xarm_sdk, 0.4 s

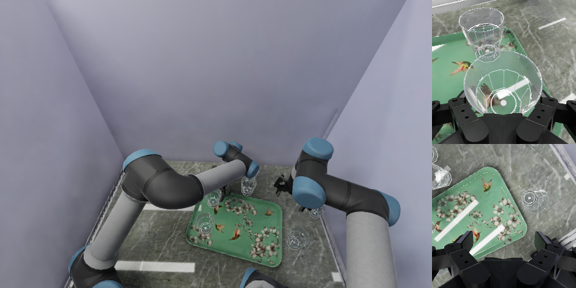R 327 -298 301, -3 1 -100, -65 -76 1, 85. L 464 -2 70, -66 36 -66, 48 88 0, 75. Camera -56 -27 980, 71 2 -71, 5 -100 1
right.set_servo_cartesian([326.6, -298.4, 301.3, 179.6, 1.6, -40.8])
right.set_gripper_position(850)
left.set_servo_cartesian([464.1, -1.5, 70.0, -180.0, -48.6, 151.2])
left.set_gripper_position(754)

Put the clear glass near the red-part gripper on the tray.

right.set_servo_cartesian([326.6, -298.4, 301.2, 179.6, 1.6, -40.8])
left.set_servo_cartesian([463.8, -1.3, 60.2, -179.9, -48.7, 151.2])
left.set_gripper_position(627)
